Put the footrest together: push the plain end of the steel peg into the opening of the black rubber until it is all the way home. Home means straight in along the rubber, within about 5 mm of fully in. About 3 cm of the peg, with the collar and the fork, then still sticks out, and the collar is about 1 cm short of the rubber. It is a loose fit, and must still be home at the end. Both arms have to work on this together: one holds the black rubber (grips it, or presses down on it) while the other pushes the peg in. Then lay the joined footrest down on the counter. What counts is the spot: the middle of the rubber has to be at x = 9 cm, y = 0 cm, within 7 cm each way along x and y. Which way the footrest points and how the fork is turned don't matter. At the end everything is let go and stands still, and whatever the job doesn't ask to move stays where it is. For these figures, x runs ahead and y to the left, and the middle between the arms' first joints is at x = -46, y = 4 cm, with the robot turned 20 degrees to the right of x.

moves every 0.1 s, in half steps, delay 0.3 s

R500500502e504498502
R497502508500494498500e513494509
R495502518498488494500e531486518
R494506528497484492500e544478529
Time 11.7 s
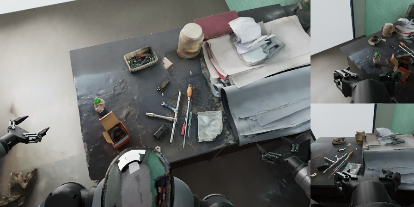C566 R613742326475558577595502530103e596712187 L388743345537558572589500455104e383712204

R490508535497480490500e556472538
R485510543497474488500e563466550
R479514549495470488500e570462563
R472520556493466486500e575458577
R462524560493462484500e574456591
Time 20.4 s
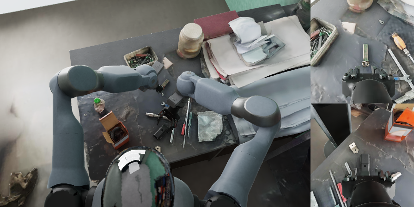C566 R512803355467586462424500565060e593694329 L509803411520594527579500439037e436675350

R497510492 L502506506
R497510492 L504506504
R496510494e490492507 L504506504
R496510494e490490507 L504506504
R498506496 L502506504
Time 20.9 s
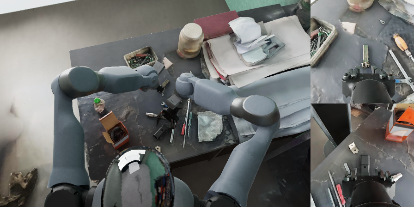C566 R511804355467587462424500564060e593694330 L510805412520594527580500440037e436678350

R496506496 L502506504
R496506496 L502504502
R500504496 Le494510502
Le492508501
hold
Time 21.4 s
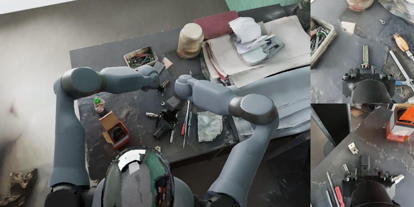C566 R510806354467587462424500564060e591693330 L511806413521594527580500440037e437679351

L496498504
L496498504
L498498502
hold
hold
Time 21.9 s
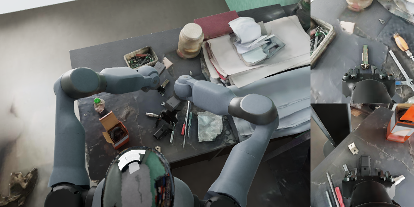C566 R510807353468586462423500564060e591693330 L511807412520594527580500440037e436680351

hold
hold
L498500498
L496500496
L498500496
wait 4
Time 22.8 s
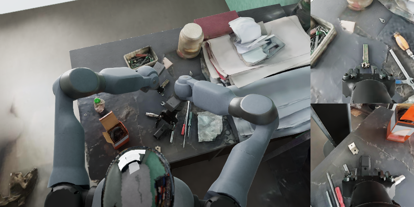C566 R510807353468587462424500564060e591693330 L510807412520594527580500440037e435680351

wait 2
R498500500500498500460 L500500500500500500463
R498500500500498500460 L500500500500500500463
R500500500500500500460 L500500500500500500474
R500500502500500500467 L500500500500500500478
R500500502500500500466 L500500500500500500478
R500500500500500500466 L500500500500500500478
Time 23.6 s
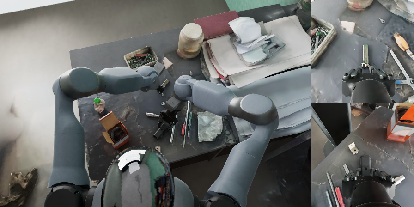C566 R510807353468587462423500564034e591693330 L510806412520594527580500440023e435680351

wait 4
R496480504500508500490 L496484502502506498490
R492462505500516500490 L492468501502512498490
R481454517500526502490 L476460504502520498490
R470456524500532502490 L464464504504528496490
R475470522500528502490 L458478501502522496490
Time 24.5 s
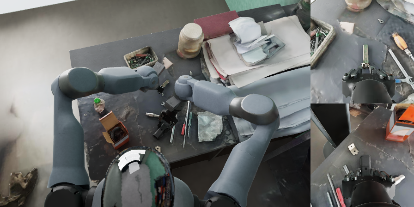C566 R510805353467587463426501567034e592693330 L510805412522594527578500437023e434679350

R479478517500520502490 L468488500502516498490
R483486515500518500490 L476490500502516498490e492476493
R483486515500518500490 L478490501502514498490e496474494
R483488515500518502490 L472492504502512500490
R483490517502518502490 L474494500500514498490
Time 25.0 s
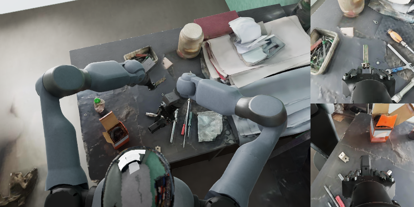C566 R505797358458586471444501583034e596689327 L502798413530592525564500423023e425672348

R483490515500518502490 L468494504500514498490
R481490513500516502490 L468494506502514498490
R483492515500516500490 L472494506502512498490
R483494513500518500490 L470496504502512498490
R483494513500518502490 L470494506502514498490
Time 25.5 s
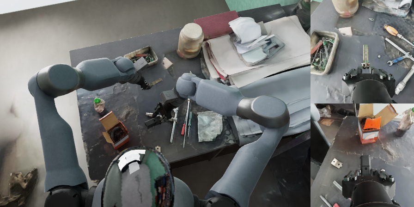C566 R500795362453586479458500591034e597689327 L495796413534592521553500415023e422669346

R483494511500516502490 L468494506500512498490e492492495
R489496509500510500490 L478496507500508500490
R489496509500510500490 L478498507502508500490
R485496513500516500490 L478496505502512498490
R483496511500516502490 L468496504500512498490
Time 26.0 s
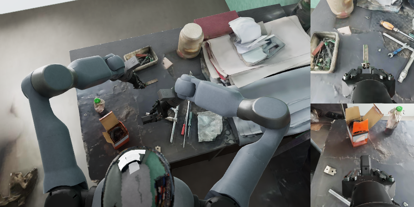C566 R497794366451586486472500596034e598690326 L488796413538591517543499410023e419667345

R483496511500516502490 L466496506500512500490
R489496511500512500490 L474498506502508500490
R487496509500512500490 L476498506502508500490
R485496513500514502490 L474498502500512498490
R483498511500514502490 L470496506500512498490
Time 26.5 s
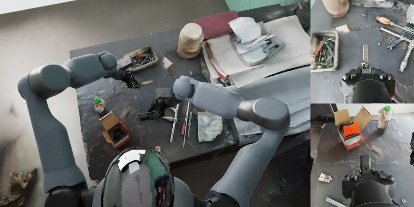C566 R494793369449586492485500599034e598691326 L482795413540590514533500406023e417667344

R485498513500514500490e494492506 L466500506502510500490
R485496511500514500490e492488507 L470502504502510500490
R489498511500512500490 L472500500500510500490
R489498511500512500490 L470500502500510500490
R485498513500514500490 L468500502500510500490
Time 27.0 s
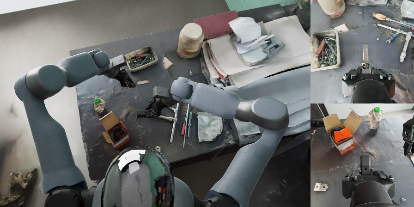C566 R490793372448585499498500600034e598692326 L475795413542590510523500403023e414668344

R483498513500514500490e487486509 L466502502500510500490
R485500513500514500490e483480511 L468502502500512500490
R493498510500508500490 L480502503500506500490
R493498508500508500490 L480500505500506500490
R489500513500512500490 L474500500500510500490
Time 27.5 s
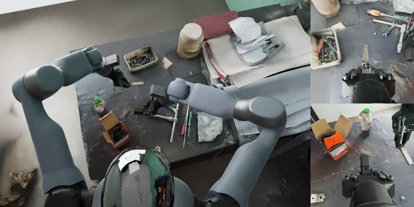C566 R487793376448586505511500599034e596691328 L468795413544590505512500401023e412669343

R483500513500512500490e481484511 L466502502500510500490
R485500513500512500490e477476515 L466502500500510500490
R491498517502512498490 L468502502500510500490
R493498514500510500490 L476500502
R489500511500508500490 L476502500500506502490
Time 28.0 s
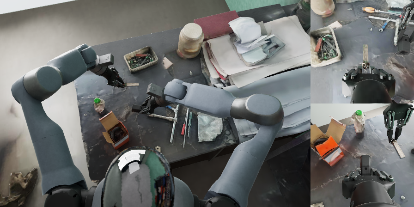C566 R485793379449586510521501598034e593689329 L462794412544590501503500400023e411670343

R487502515500512500490e475478512 L472500496500510500490
R485500517500514500490e469470516 L468500500500510500490
R491500521502512498490 L466502500500510500490
R491500519502512500490 L472502500500510500490
R491502513500510500490e477484511 L474502500500506502490
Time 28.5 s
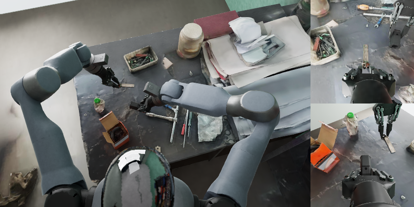C566 R482794382451586515531501595034e589686332 L456794412544590497495500400023e410672343

R487502513498508500490e469476512 L476502500502506502490
R491500521502508498490 L480502497500508500490
R493502522502510498490 L480502495500508500490
R491504513500510500490 L480502497500506500490
R489502511500508500490e475484508 L484500497500506500490
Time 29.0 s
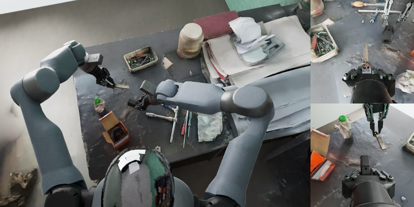C566 R479794386453586520540501592034e583683334 L450794411544590494486500401023e409674343

R493502512500508500490e473478508 L484502499
R495498516 L486502499500504500490
R497502514500506500490 L486502497500504500490
R493502512500506500490 L488502497500504500490
R493502508500506500490 L488502497500504500490
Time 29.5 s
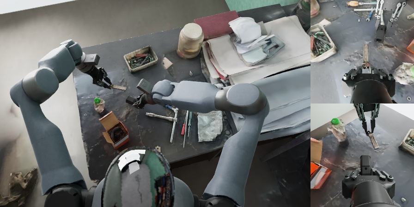C566 R477795389455586524547500588034e579681336 L446794410544590492481500402023e408675343

R493500508500506500490e482490505 L492504497500504500490
R493502508500506500490e482490507 L494504496498506500490
R493502512502506498490 L496504494
R495502512500506500490 L502502498500504500490
R493504508500506500490 L504502496500506500490
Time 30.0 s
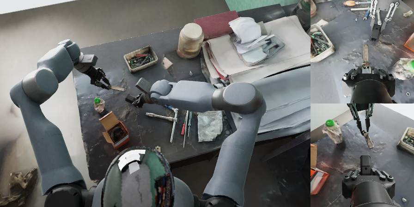C566 R476796391456586525551501586034e576681337 L444795409544589490477500403023e407676343

R495504510500506500490 L504502494500506500490
R492504505500506500490 L502502496500506500490
R496500506 L502502498
hold
hold
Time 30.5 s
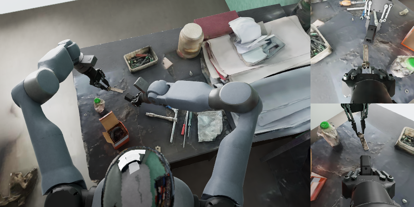C566 R475797393459586528556500583034e574682338 L443795408543589487472500404023e408677343

hold
hold
hold
hold
hold
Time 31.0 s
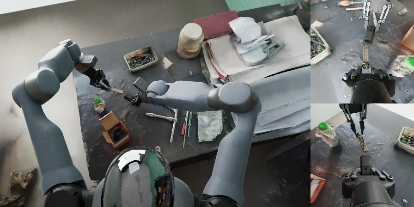C566 R474797394459586529557500582034e573682338 L444796408543589487471500404023e408677343

hold
L504500496
L506500494
L508498493502498500490
L506498494
L505498492
L503502492
L502500494
L504500494
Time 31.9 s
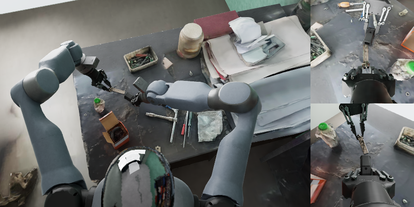C566 R474797394459586529557500582034e573682338 L446795406543589488471501404023e408675343

hold
L500500496
L500500496
L500500496
L496500494
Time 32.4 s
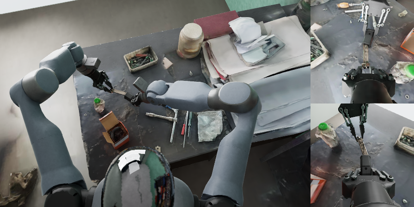C566 R474797394459586529557500582034e573682338 L448796405543589488471501404023e408674343

L494500494
L494500496
L498500496
L500502496500502500490
L504502500500508500490
